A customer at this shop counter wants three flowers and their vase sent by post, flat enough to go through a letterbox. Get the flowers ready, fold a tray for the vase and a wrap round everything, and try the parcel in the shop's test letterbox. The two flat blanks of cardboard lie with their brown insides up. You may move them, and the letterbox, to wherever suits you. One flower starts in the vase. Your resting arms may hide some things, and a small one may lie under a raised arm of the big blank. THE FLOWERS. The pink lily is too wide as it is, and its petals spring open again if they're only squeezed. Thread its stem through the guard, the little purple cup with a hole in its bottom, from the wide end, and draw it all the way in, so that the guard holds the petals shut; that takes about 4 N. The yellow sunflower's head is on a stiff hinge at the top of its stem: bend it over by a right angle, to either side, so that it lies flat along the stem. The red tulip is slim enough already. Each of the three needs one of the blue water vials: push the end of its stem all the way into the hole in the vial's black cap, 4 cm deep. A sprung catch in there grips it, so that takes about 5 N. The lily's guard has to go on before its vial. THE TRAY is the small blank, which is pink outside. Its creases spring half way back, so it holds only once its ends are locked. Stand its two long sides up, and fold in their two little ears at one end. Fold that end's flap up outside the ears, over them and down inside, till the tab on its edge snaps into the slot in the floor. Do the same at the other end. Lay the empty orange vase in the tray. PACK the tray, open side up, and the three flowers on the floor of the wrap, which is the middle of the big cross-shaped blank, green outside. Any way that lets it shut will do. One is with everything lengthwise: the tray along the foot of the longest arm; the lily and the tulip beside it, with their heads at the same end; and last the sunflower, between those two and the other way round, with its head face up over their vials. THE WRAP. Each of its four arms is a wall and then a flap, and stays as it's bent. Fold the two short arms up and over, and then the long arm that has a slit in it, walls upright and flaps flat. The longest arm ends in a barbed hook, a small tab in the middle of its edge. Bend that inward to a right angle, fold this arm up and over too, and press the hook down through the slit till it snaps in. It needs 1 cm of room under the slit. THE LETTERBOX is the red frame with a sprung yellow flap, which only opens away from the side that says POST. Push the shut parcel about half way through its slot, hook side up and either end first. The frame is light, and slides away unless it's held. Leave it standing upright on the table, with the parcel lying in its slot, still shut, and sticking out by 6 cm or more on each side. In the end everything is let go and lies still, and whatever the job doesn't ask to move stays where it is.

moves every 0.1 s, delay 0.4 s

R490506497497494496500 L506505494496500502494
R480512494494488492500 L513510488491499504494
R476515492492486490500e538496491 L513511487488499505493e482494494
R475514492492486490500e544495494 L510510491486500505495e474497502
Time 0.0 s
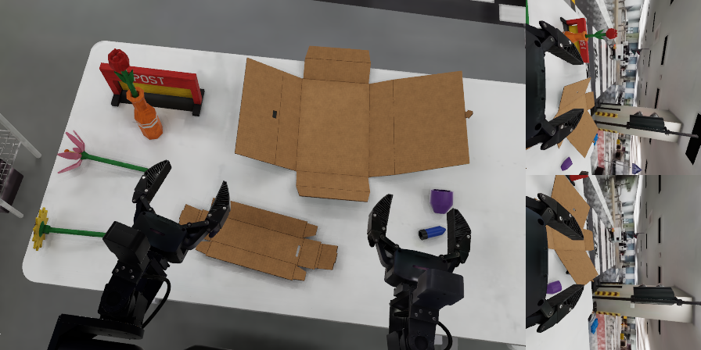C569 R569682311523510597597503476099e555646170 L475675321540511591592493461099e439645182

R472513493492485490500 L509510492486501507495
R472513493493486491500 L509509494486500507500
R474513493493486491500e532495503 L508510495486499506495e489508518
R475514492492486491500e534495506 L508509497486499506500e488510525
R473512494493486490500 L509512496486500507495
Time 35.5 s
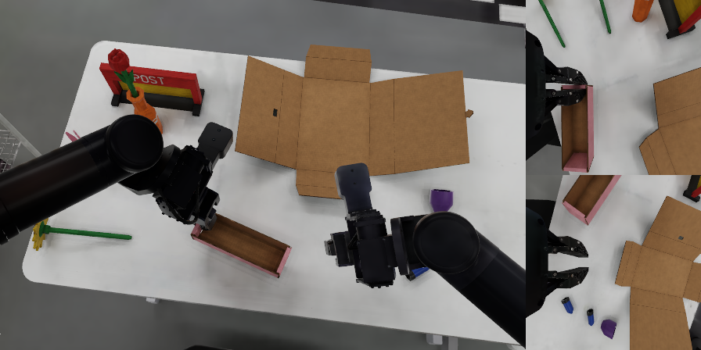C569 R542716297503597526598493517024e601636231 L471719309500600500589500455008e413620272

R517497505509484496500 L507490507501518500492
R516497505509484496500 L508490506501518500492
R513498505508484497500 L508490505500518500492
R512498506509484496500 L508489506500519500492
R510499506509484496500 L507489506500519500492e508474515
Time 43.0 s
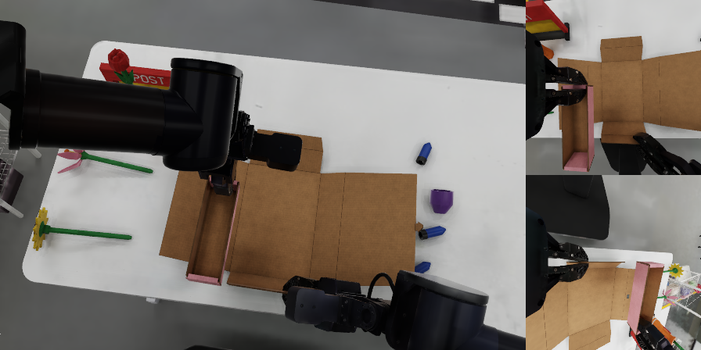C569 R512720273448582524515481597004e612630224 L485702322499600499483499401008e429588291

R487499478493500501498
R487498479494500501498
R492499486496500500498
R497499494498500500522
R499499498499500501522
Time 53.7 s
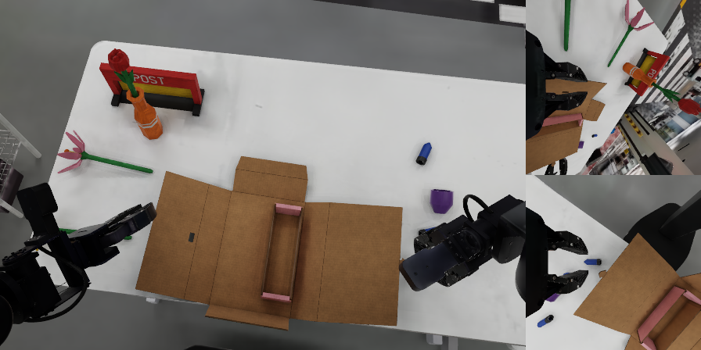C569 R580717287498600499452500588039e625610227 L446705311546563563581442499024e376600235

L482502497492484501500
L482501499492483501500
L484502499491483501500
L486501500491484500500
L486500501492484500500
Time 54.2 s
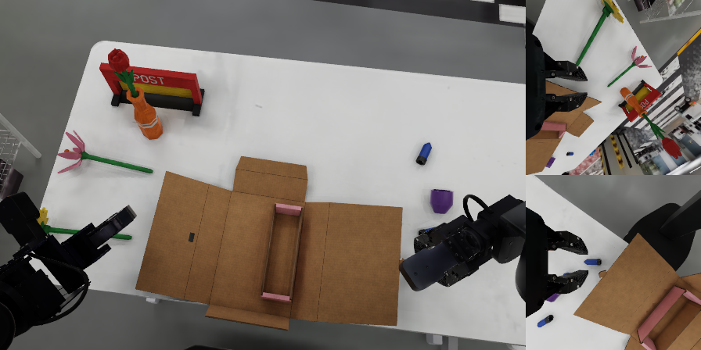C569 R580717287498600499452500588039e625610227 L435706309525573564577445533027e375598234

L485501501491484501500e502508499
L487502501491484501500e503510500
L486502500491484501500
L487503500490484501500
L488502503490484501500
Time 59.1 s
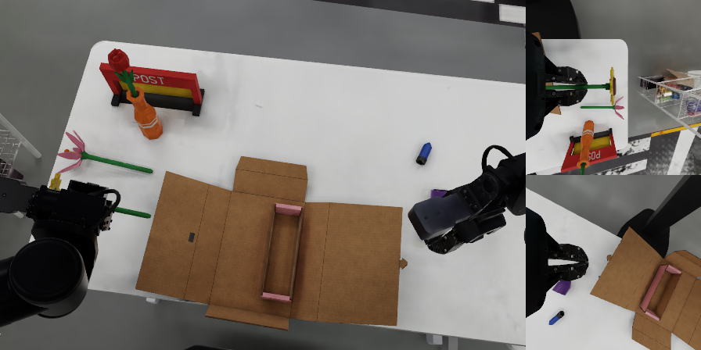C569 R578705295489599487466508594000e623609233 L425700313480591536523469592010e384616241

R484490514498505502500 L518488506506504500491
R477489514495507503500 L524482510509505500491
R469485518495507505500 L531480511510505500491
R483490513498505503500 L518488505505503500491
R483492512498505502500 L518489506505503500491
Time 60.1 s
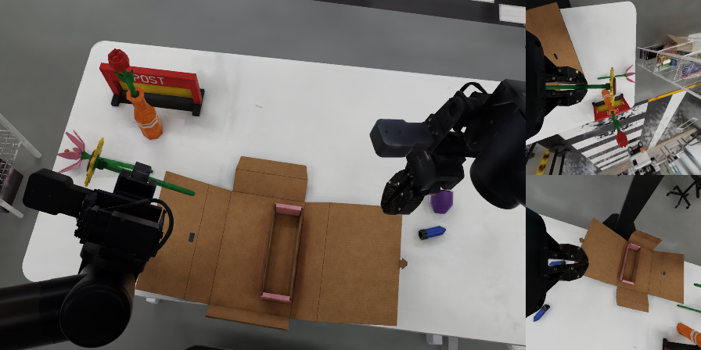C569 R555693308472593476487521597000e609614248 L449683321487576563538445574010e392625245

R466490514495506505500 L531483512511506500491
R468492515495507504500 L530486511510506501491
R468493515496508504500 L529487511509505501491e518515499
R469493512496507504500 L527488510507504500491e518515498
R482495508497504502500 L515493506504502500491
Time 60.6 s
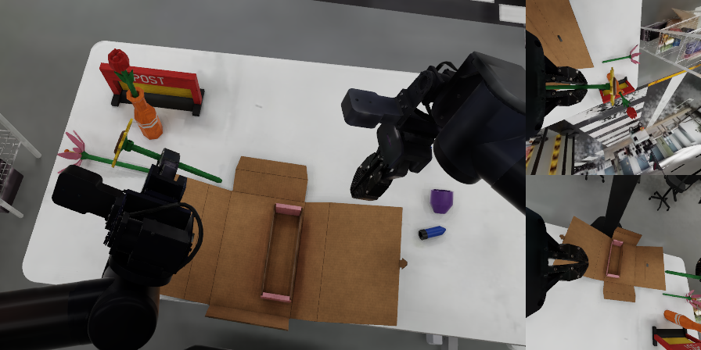C569 R539689314463588472496529596000e599616257 L464675326493564576545434560010e399631247

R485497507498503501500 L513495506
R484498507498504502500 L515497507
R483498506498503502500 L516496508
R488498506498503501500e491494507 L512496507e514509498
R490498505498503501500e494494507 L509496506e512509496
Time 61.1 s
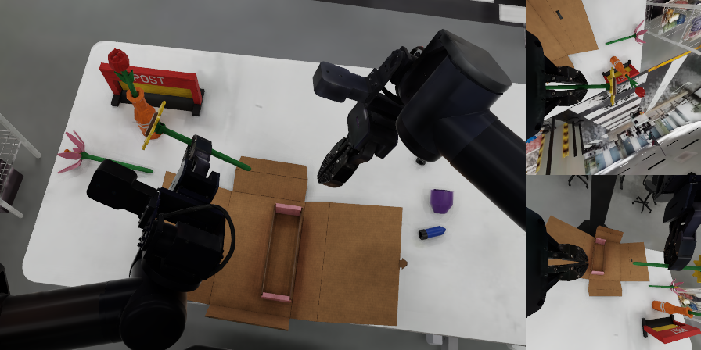C569 R527687318457585470503535594000e589616263 L475671329498557582550429550010e406636247

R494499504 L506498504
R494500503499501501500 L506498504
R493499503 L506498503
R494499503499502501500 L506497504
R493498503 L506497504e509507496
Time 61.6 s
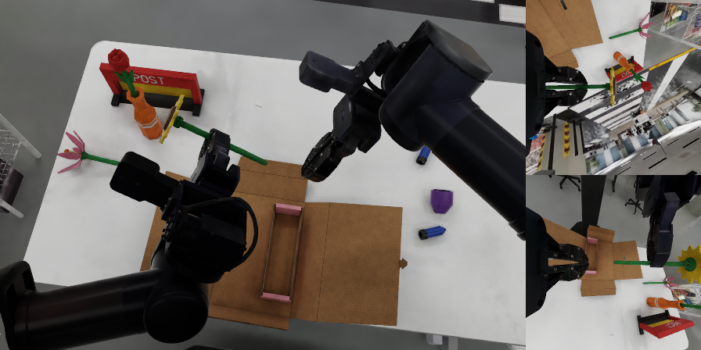C569 R520686321453583469507538592000e583615266 L482670332498556583550429550010e413640248

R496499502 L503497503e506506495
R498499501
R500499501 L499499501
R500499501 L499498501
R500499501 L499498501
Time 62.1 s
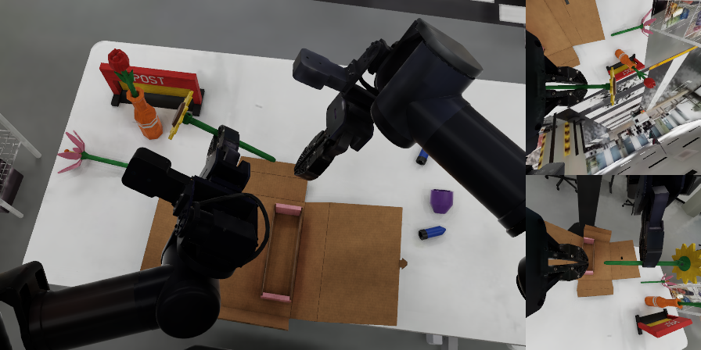C569 R517686321452582469507539592000e581615267 L485670333498556583550429549010e416642248

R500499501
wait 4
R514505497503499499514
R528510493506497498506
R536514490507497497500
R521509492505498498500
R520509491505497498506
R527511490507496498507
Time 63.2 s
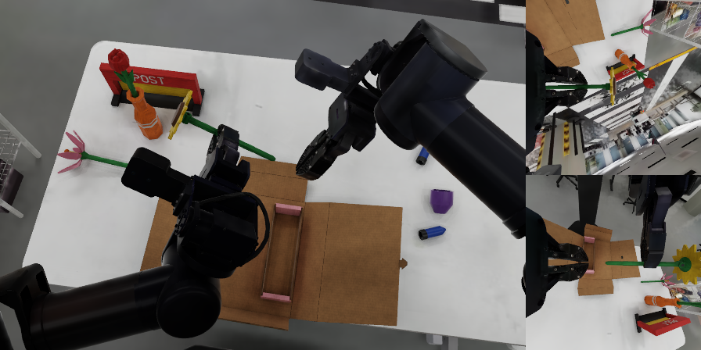C569 R520687321452583471507536593004e584616265 L485669333498556583550429550010e416642247

R536514489507496497506
R522510491504497498500
R521509492504497498510
R527512490506496497509
R536515488507497496507
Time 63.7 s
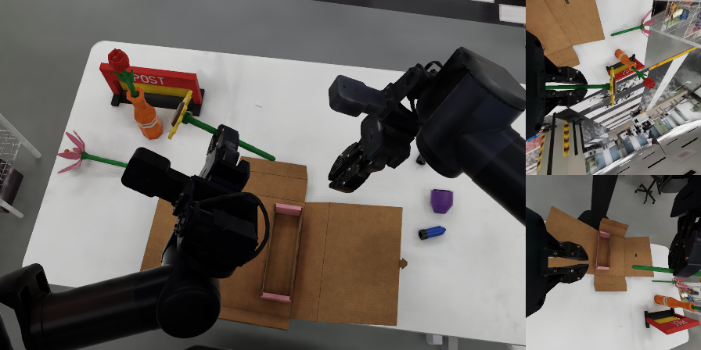C569 R535692318457588479504525597009e597617257 L485669333498556583550429550010e416642247

R522510490504498498500
R521510490504497498510
R527511491507496498510
R535514488507497497507
R522510490504498498500
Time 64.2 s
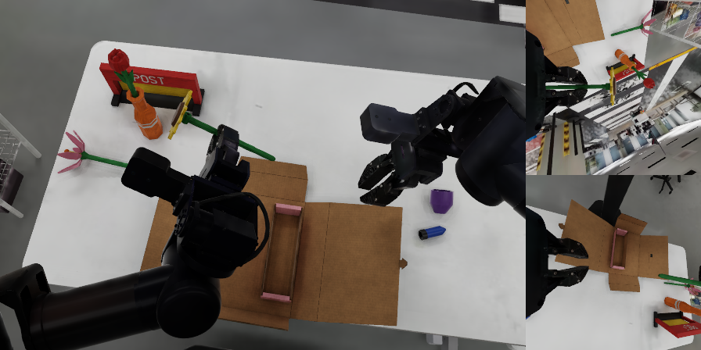C569 R549697315462591487500514599018e608617248 L485669333498556583550429550010e416642247

R521509491504497498510
R527511491506496497510
R536514488507497497508
R521510490504497498500
R522510489503497498500
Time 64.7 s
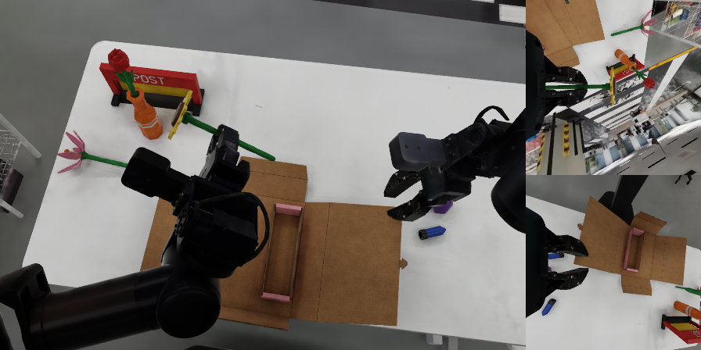C569 R561702312465594495496504600028e615615240 L485669333498556583550429550010e416642247

R527511490506496498500
R535515487506498496500
R524512489504498497500
R517509490503498498500
R518508492503498498500
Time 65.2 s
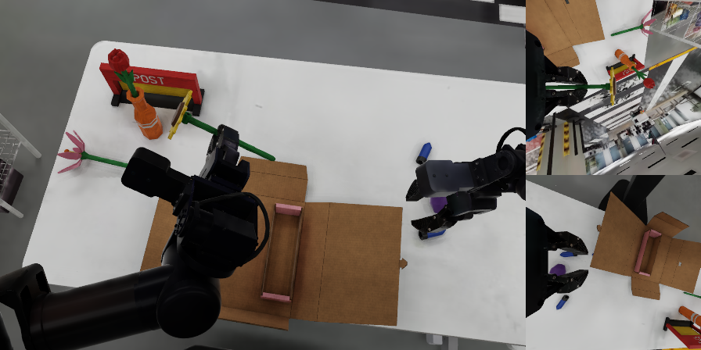C569 R574706309469595504490492599037e621613232 L485669333498556583550429550010e416642247

R518508491502498498500e503501489
R514508492502498499500e502502490
R511506494
R511504495501500499500
R509503497502499499500
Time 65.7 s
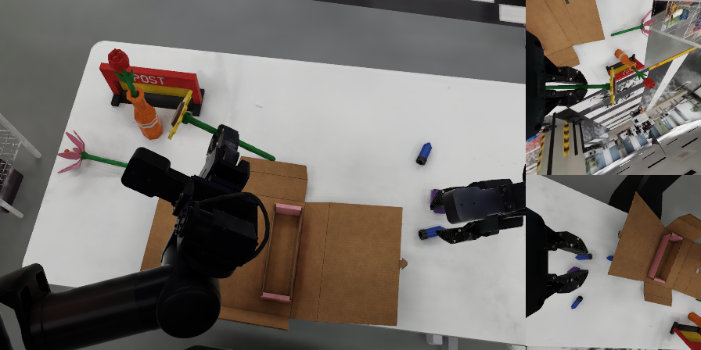C569 R586710306472595512486484598037e625610225 L485669333498556583550429550010e416642247

R508504496
R508504495501499499500
R509504495
R505503495
R502503497
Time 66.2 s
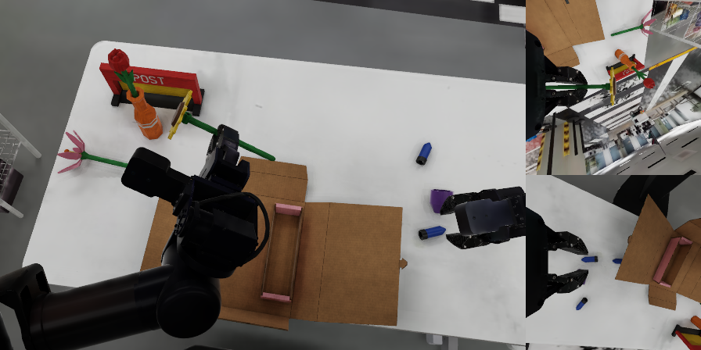C569 R591712305473595514484481597037e626610222 L485669333498556583550429550010e416642247

R501502497
R500502497
R500502497
R500502497
R500501498
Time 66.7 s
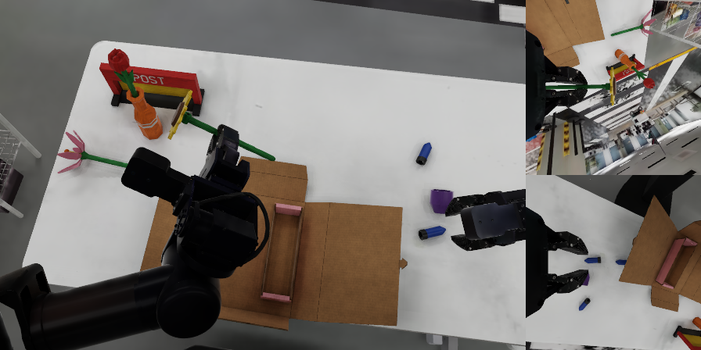C569 R593713304474595516484480597037e626610222 L485669333498556583550429550010e416642247

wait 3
R496507500498499493500
R493514501495499487500
R484515504494498487500
R486514505494498487500
R488514505494499486500
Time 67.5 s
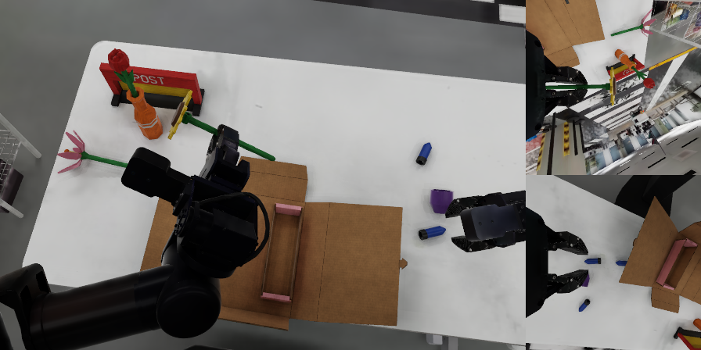C569 R594714303476596514483481597037e626610223 L485669333498556583550429550010e416642247

R489515505494499486500
R493519503497499492500
R498523502
R504519500
R502513499
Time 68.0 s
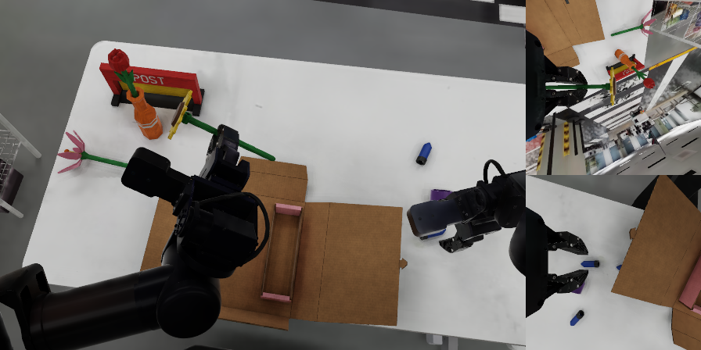C569 R590722304502600503478497597037e618618231 L485669333498556583550429550010e416642247

R500505501500501500463
R500502501500501500463
R499500501500500500473
R500500501500500500483
R500500501500500500483
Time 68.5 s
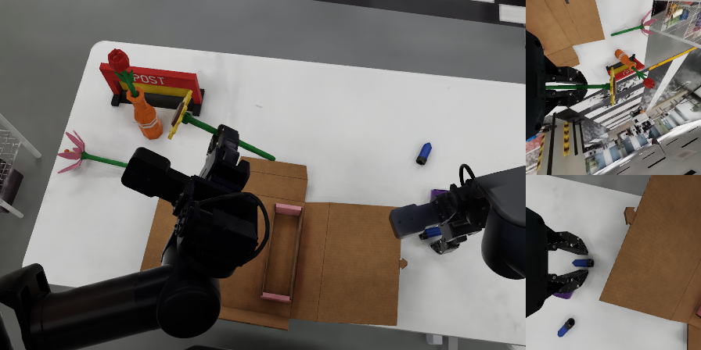C569 R589730305507600502477500597028e613622235 L485669333498556583550429550010e416642247

R500500501500500500483
R499483500
R499465500
R489451506498503503490
R479446510496505506490
R470447514496505507490
R468449514496506507490
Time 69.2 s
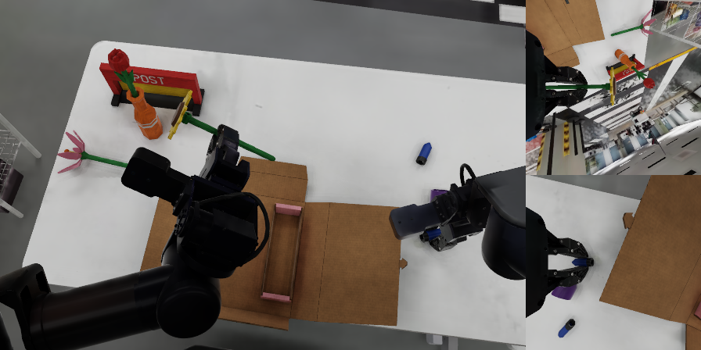C569 R589725303507600500477501597019e614621236 L485669333498556583550429550010e416642247

R461453515496506507490e489500518
R459455516495505507490e485501521
R455460515495505507490
R455463517496506506490
R460471514496505506490
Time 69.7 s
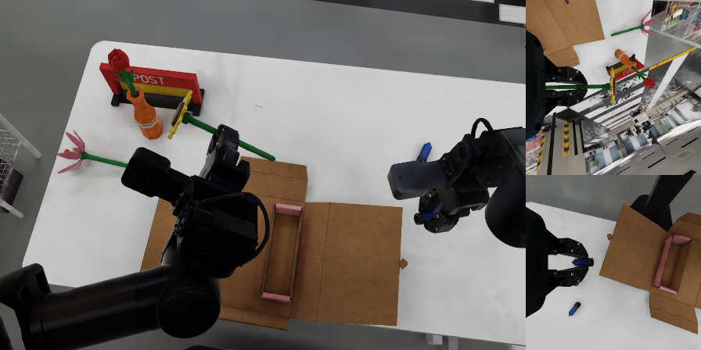C569 R577702306497599490487509599019e615616240 L485669333498556583550429550010e416642247

R466478512497504505490e485490524
R470481511496504504490e486487523
R481487508498502502490
R479490508498503503490
R472491508496504504490
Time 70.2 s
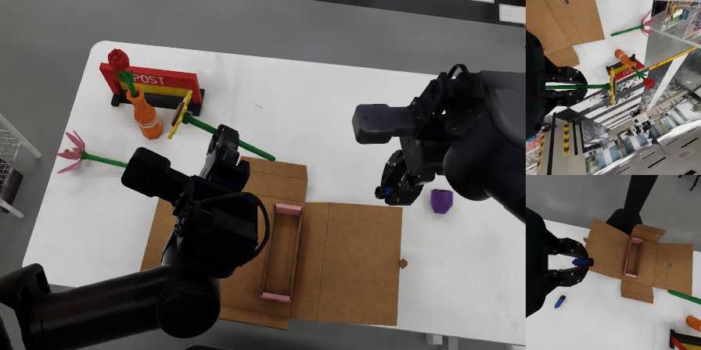C569 R555685312484597481494518598019e605616251 L485669333498556583550429550010e416642247

R465487510496504505490e479489522
R478491508497503503490e489486516
R481496509497503502490
R472500509495505504490
R466500509495505505490
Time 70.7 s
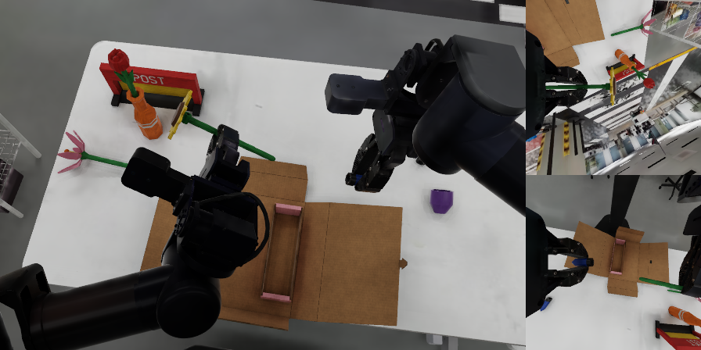C569 R540680315476594476499525597019e597613260 L485669333498556583550429550010e416642247

R478499508497504504490
R485505507497504503490e488496507
R487510506497504503490e489496507
R489510504498502503490
R491508503498502502490
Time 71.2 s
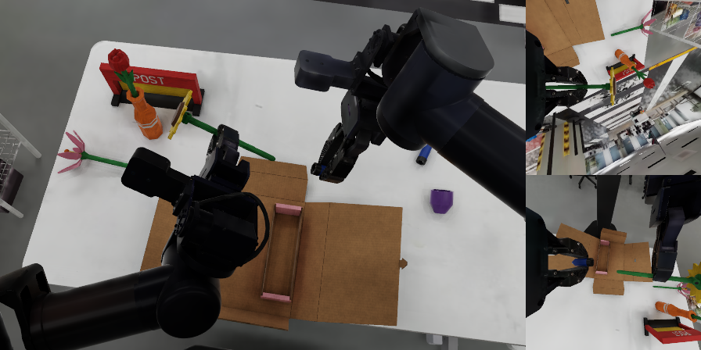C569 R527679319469590471503532595019e587611266 L485669333498556583550429550010e416642247

R492506502498502502490
R492504502498502502490
R494504502498502502490
R494504502
R494505501499501502490
